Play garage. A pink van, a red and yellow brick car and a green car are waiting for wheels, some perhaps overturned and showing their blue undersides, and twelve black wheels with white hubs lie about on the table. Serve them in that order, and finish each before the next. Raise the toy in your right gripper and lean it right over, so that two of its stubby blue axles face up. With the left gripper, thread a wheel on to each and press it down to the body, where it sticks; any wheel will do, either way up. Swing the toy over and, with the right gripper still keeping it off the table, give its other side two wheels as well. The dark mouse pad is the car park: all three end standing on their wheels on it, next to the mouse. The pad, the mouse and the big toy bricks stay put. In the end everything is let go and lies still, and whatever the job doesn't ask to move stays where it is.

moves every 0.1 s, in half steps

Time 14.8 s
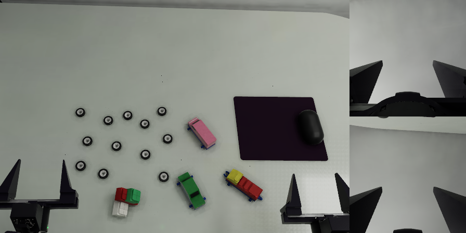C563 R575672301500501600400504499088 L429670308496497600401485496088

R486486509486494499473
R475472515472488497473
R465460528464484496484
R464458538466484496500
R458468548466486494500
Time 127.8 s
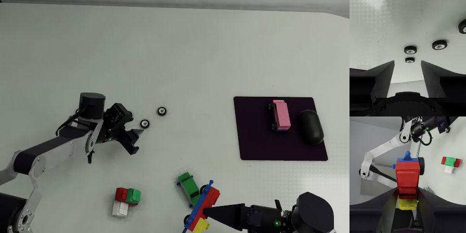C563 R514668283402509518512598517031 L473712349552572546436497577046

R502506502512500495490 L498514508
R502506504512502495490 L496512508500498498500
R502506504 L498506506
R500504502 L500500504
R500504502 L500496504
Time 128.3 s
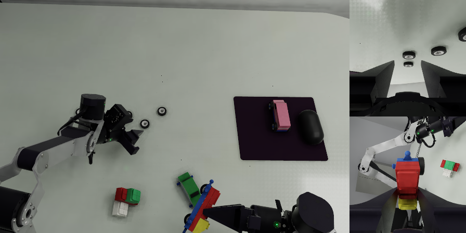C563 R514668283402509518513596524031 L473715349552572546435498576046

R502506502 L500494504
R502506504 L500494504
R502506504 L502494504
R502506502 L502494504
R500506502 L500496504
R500506502 L500496502
R502506504 L502496502
R502506504 L502494504
R502506504 L502494504
R502506502 L502494502
R500506502 L515512515
R500506502 L530528528
R502506504 L534534528
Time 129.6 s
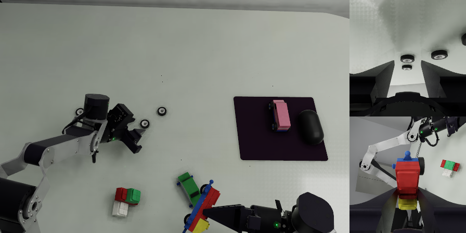C563 R514668282402509518513596524031 L475719352551572546435498576046

R502506504 L531528522
R502506504 L521516515
R502506502 L515508511
R502506502 L508502506502500500468
R500506502 L506502502500500500468
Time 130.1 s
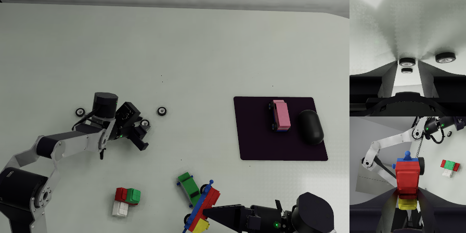C563 R514668282402509518513596524031 L478721355552572547435497576031

R500506502 L504502500500500500480
R502506504 L502502500500500500488
R502506504 L502502500500500500488
R502506504 L502502500500500500488
R502506502 L508458496502504500490
R502506502 L514414493502506500490
R502506502 L533382480508516500490
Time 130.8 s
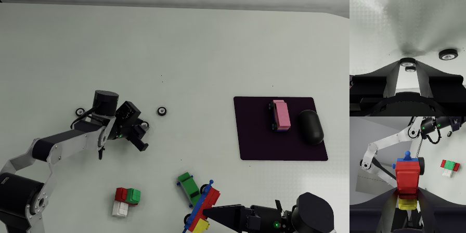C563 R514668282402509518513596524031 L479716352551575543436500577027

R502506502 L551366477518524497490
R500506502 L539408482514518495490
R500506504 L522452493508508496490
R502506504 L506482500504504498490
R502506504 L504490500
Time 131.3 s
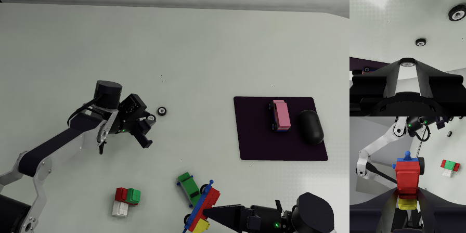C563 R514668282402509518513596524031 L484703349555572542443496582027

R502506502 L504492502
R502506502 L504490502
R502506502 L504490502
R500506502 L504490502
R500506502 L504490502
R502506504 L504490502
R502506504 L504490502
R502506504 L504490502
R502506504 L504492502
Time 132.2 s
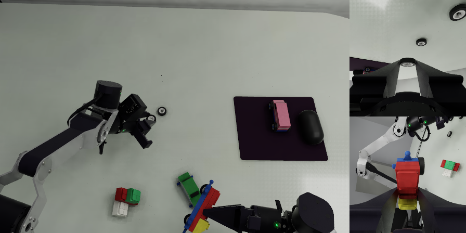C563 R514668282402509518513596524031 L484703349555572542443496582027

R500506504 L502494502
R500504502 L502496502
R500504502 L502496502
R502504502 L502494502
R502504502 L500496502
R502504502 L500496500
R500504502
R500504502
R500504502
R502504502
R502504502
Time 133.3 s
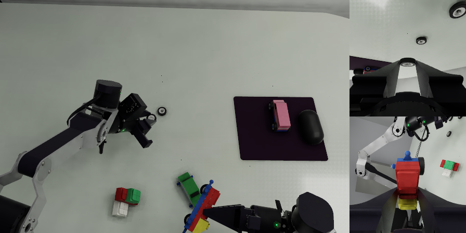C563 R514668283402509518514596523031 L484702350556571542443495582027

R502504502
R500504502 L521466477504512500490
R500504502 L542434452508524500490
R500504502 L551410433512530499490
R502504502 L550402429514530499490
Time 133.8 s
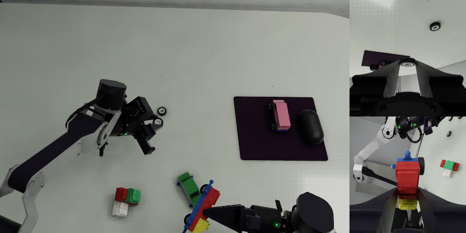C563 R514668283402509518514596523031 L490692341561570537456491590027

R502504502 L546404423514530497490
L542406420514530497490
L536410416512530497490
L529412412512532497490
L523414407514532495490
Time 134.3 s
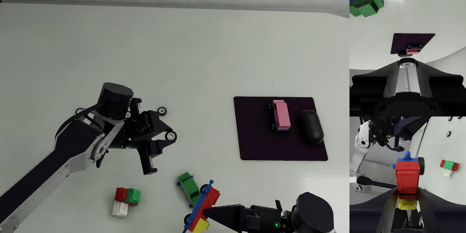C563 R514668283402510518514596523031 L498673322570567526480483597027

L517418405514530495490
L513422399514530495490
L509424397512530495490
L519440409510524495490
L528458422510518497490
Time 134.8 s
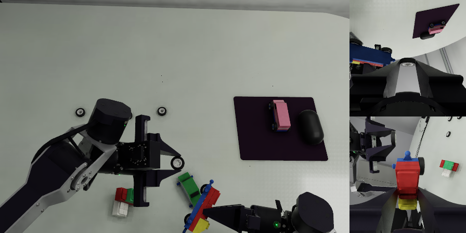C563 R514668283402510518514596523031 L501658301576563515502474597027

L532474432506516498490
L522486455502510500490
L523500473
L527510481
L531514480
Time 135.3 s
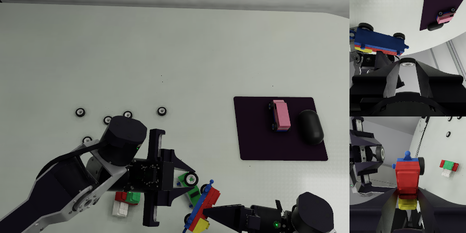C563 R514668283402510519514596523031 L508655292578561513507471595027

L527514483
L521516485
L517516489
L514516491
L514516493
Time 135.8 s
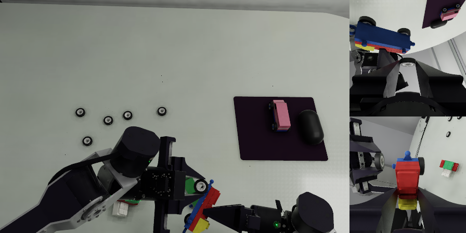C563 R514668283402510519514596523031 L512656290579561512508471595027

L514514493
L514514493
L508512496
L504510498
L502508500
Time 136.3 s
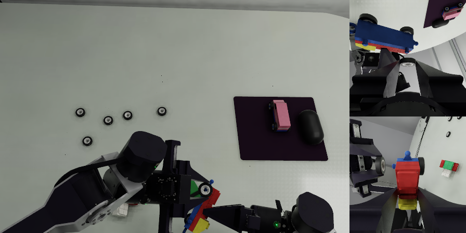C563 R514668283402510519514596523031 L514657288578561512508471595027

L502508502
L500508502
L500508502
L500508502
L500506502
L500506502
L500506502
L500506502
L500506502
L500506502
L500504500
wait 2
L502510500
L504516502
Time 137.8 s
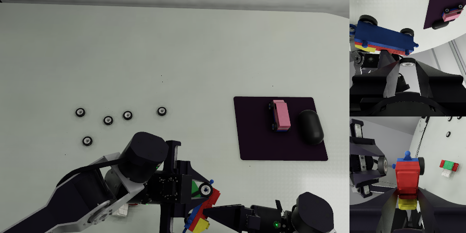C563 R514668283402510519514596523031 L514658289578561512507472596027

L502522504
L502526506500500498490
L498528508
L492528508
L490524507
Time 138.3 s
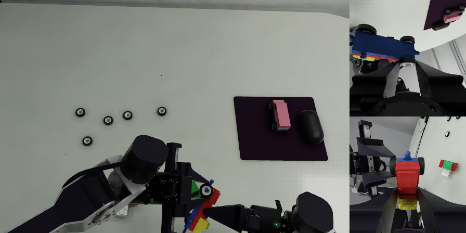C563 R514669283402510519514596522031 L515663290579560512507472596027

L492520506
L492516504
L492512504
R500496500 L496500502
R498496500 L500490500
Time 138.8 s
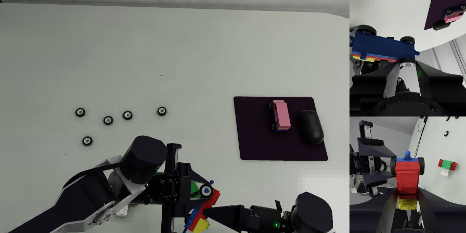C563 R514669283402511519515596522031 L515664290580559511507472596027

R500496500 L500492500
hold
hold
hold
hold
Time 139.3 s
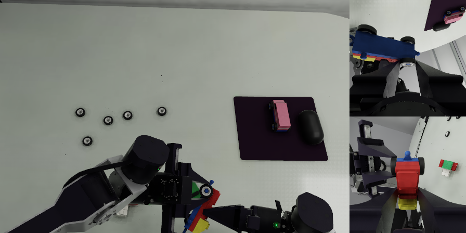C563 R514669283402510519514596523031 L515663289579561512507472596027

hold
L496508502
L494514502
L496508504500498500514
L496506504498498502514
L496504502498500502510
L498504498
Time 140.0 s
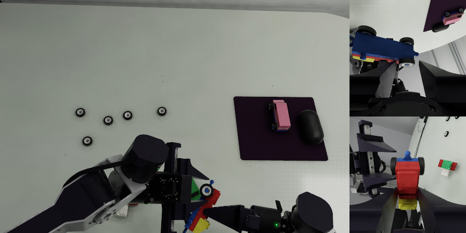C563 R514669283402511519515596522031 L514664290578561512507472596039

L500504500
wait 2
L474490507
L449478517
L433468528
L440472547502492498500
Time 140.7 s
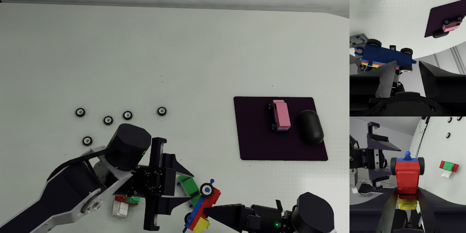C563 R514668283402510519514596524031 L505663293576564510509475596039

R500506500 L451480563502488496500
R500506500 L454494571498486496500
R500504500 L470498548498492496500
L485510551498488498508
R500504500 L497518560496486500508
